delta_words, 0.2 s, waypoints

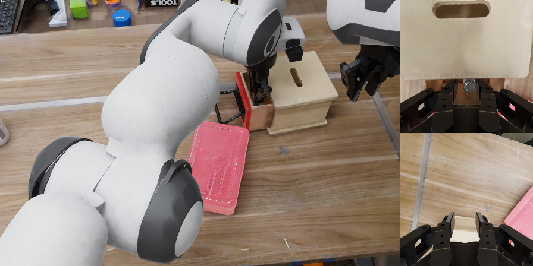R 304 630 544, 0 100 -1, -93 0 -37, 32. L 133 794 679, 7 100 2, 20 1 -98, 29. Camera 883, 0 82 58, 100 0 0

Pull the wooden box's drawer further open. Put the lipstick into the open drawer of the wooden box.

R close 1 L left 8 up 62 near 3 tipright 1
